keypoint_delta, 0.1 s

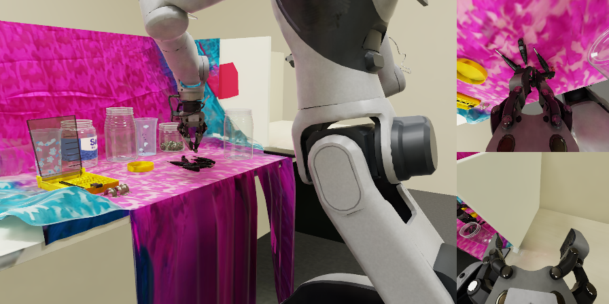R 237 -66 1646, -93 28 23, 25 3 97, 121. L -111 218 1231, 1 100 0, 94 -1 34, 6. Camera 274, 0 19 98, 100 0 0

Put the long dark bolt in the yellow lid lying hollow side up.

L472495486493500494503500504
